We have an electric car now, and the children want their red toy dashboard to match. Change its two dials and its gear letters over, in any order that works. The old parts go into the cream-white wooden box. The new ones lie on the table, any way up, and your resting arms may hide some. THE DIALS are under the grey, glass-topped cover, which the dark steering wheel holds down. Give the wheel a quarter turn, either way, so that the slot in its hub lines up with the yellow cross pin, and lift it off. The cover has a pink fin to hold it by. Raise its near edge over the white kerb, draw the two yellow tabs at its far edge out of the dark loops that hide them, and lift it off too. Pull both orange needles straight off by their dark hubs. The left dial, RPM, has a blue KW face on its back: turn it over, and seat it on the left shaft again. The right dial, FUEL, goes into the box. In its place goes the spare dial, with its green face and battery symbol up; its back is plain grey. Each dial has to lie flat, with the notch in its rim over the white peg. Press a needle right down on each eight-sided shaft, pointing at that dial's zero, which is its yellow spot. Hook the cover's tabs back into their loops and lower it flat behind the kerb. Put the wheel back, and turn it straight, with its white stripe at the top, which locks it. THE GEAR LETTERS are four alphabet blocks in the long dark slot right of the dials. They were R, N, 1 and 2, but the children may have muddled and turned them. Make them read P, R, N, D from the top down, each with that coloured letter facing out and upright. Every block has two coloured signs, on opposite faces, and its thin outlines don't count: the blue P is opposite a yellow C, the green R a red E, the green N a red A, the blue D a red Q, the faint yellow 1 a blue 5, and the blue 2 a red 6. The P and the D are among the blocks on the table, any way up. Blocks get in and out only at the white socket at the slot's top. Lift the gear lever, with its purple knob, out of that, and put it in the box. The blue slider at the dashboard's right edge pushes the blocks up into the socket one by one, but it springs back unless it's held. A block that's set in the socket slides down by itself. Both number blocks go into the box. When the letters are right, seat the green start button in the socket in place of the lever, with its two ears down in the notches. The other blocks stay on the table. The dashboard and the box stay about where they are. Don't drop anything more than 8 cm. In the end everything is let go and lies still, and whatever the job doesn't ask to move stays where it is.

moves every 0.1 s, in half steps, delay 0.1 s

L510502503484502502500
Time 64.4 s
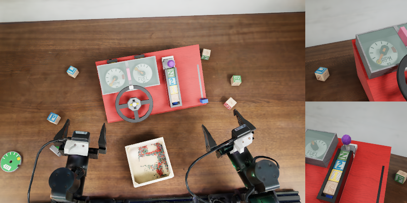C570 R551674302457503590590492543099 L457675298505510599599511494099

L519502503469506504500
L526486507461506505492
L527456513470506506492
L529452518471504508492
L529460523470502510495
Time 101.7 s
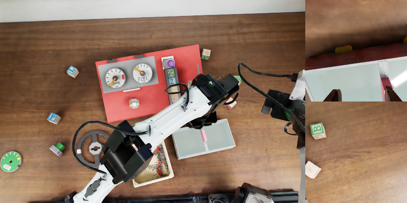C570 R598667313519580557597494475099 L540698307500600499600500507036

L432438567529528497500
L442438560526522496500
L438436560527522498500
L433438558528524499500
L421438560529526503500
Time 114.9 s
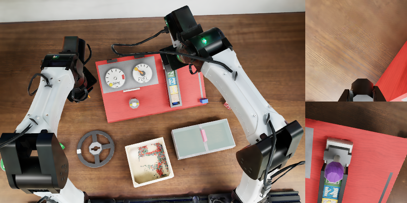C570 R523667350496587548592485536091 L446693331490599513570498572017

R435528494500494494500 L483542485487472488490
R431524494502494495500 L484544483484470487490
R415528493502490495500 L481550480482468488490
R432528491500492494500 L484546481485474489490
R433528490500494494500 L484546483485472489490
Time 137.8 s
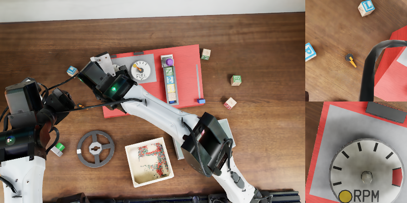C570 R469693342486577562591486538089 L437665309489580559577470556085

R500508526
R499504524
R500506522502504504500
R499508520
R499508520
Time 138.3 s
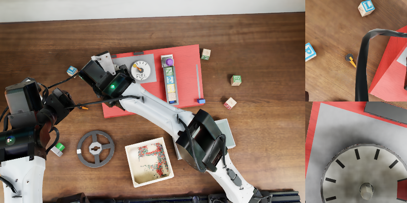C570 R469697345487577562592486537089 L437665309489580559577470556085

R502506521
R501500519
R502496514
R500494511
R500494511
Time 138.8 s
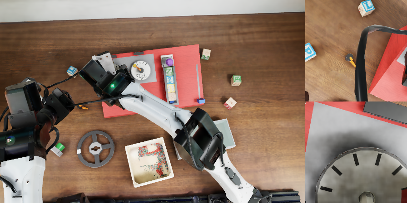C570 R469699347488577562592486536089 L437665309489580559577470556085

R500494511
R500494511
R501496508
R500498506
hold
hold
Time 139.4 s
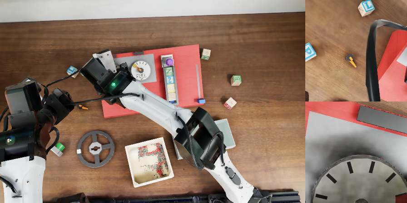C570 R469698348487577563593486535089 L437665309489580559577470556085

hold
R499504498
hold
R499502498497500499460
R501502497497500499460
R501502497497500499460
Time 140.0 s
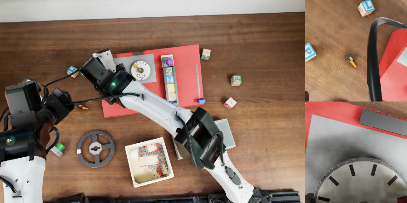C570 R468698348487577563593487535068 L437665309489580559577470556085

R501502497499500498460
R501502497499500498460
R501502497499500498460
hold
hold
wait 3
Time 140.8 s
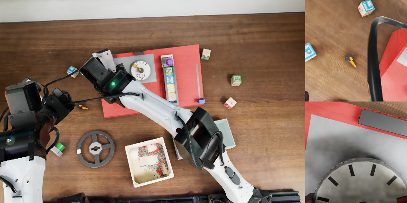C570 R468698348487577563593487535067 L437665309489580559577470556085

hold
R502494495
R503488490
R501478487
R502470484
R506456478
R507442474
R507442475
R505442481
R504444483506502504490
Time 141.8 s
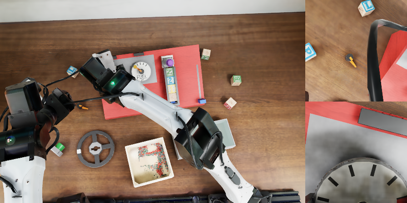C570 R469698347488579561592487536067 L437665309489580559577470556085

R505444485506502504490
R505444485506502504490
R505444485506502504490
R505444485506502504490
R505444485506502504490
R505444485506502504490
R505444485506502504490
R505444485506502504490
R505444485506502504490
R505444485506502504490
R500500500500500500490
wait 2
R498498496
R498496496505498502490
R498496496512498504490
R504496494517498504490
R504496494519498505490
R504496494519496505490
R504496494519496505490
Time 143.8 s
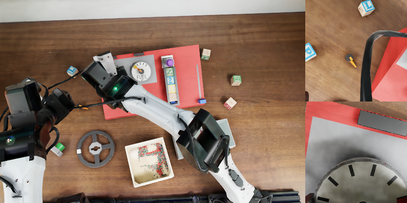C570 R469697347485573566593487535067 L437665309489580559577470556085

R506498493512498502490
R505500496506498500490
R505500496
R505500496
R505500496
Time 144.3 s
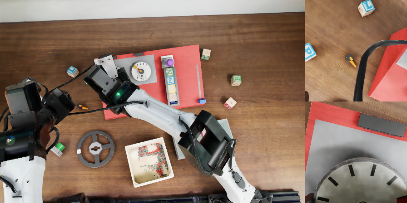C570 R469697347483569570593487535067 L437665309489580559577470556085

R505500496
R505500496
R505500496
R505500496
R505500496
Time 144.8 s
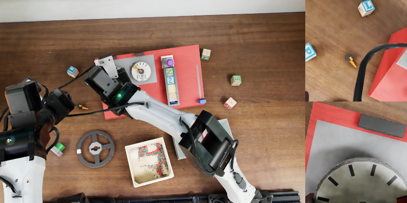C570 R469697347482568571592487536067 L437665309489580559577470556085

R503500497
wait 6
R502494495
R501488493
R503480490
R503474486
R503464481
R504458477
R500466485
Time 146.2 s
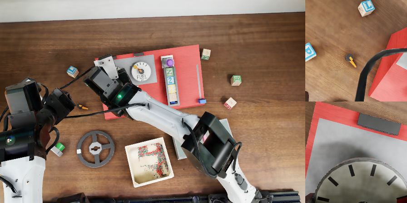C570 R470695344484570570592484537067 L437665309489580559577470556085

R487462501506502510490
R486458508507502512490
R487458510508502514490
R486458508508502514490
R484456509508502514490
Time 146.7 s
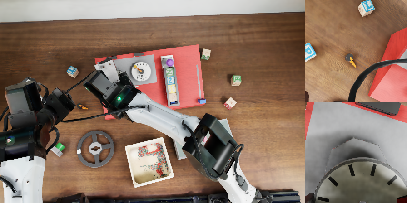C570 R472696342486571569591482537067 L437665309489580559577470556085

R484460509505502513490
R486470508505500511490
R488476507504500509490
R490478506503500507490
R491484504
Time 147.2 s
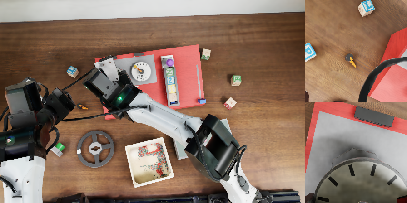C570 R471693342484569571592485536067 L437665309489580559577470556085

R493488503
R496496502
hold
hold
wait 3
R506488493496502510490
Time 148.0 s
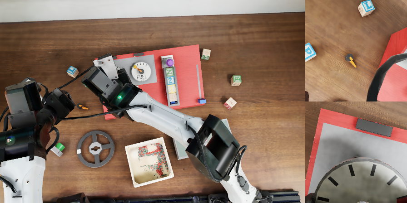C570 R470691343482568571592487536067 L437665309489580559577470556085

R513474488490506523490
R520470490486510536490
R526484489482512542490
R533508495478512541490
R538526498473512539490
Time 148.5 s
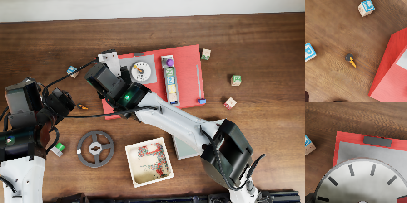C570 R469680341469565570594508534067 L437665309489580559577470556085

R539530495473510539490 L522492521509512494500
R535522490472510542490 L544484540519524488500
R535516486472508542490 L563486554523536482500
R535514486472508542490 L576496555521542478500
R536516483472506542490 L587504553519548477500
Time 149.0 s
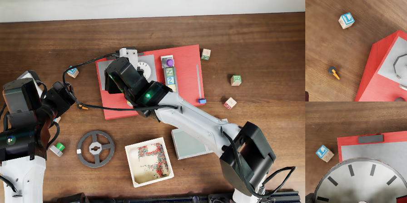C570 R474676340454561565588540525067 L440661316496572570580460546085

R536518481470506543490 L593508548519550477500
R538518476467504541490 L595506541520552479500
R539518473467502541490 L597504536520554481500
R539516469467500541490 L596504528518554482500
R538516467467500541490 L595504522519554484500
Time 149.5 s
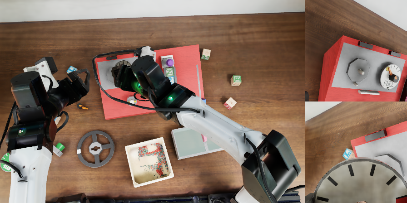C570 R480670338439552560572568515067 L453659327523556580583445514085

R539516463465496540490 L594504514519554484500
R541516457465496540490 L593502505520554485500
R544516454465494540490 L594504496518556486500
R543516448465492540490 L591504491519556488500
R546518443462488539490 L590506483520556490500
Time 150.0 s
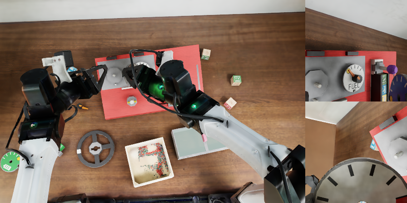C570 R487664332424538553548588505067 L466656332550537578577440479085

R546520438461486537490 L587506475520556490500
R547520431459484538490 L584508468520556492500
R547518425459480536490 L582510462520556492500
R549522419458478534490 L579512455519556494500
R550522415459476532490 L573514451517554495500
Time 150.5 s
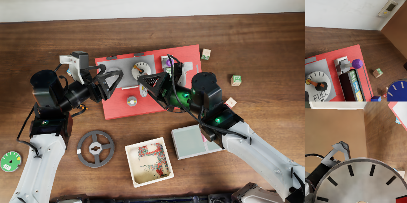C570 R497658321412522542520598492067 L478654329573520566563444447085

R535530432465480521490 L556514458512544497500
R533524433466480518490 L553516455512542497500
R537518431468478517490 L554514452516544498500
R532520441471482514490 L549516456512538497500
R519526462477486507490 L549520450512542497500
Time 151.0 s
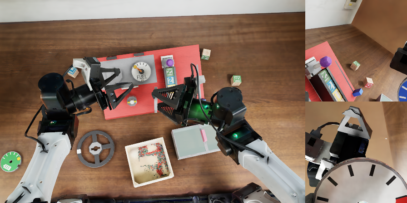C570 R505653309405510530504598480067 L487654323587511549547453426085

R508540482481492501490 L549522441516546498500
R508546493484496498490 L553526433519550499500
R508546499488498496490 L548528433515548500500
R509544501490500496490 L540524440513542499500
R509544501490500496490 L535520449513534499500
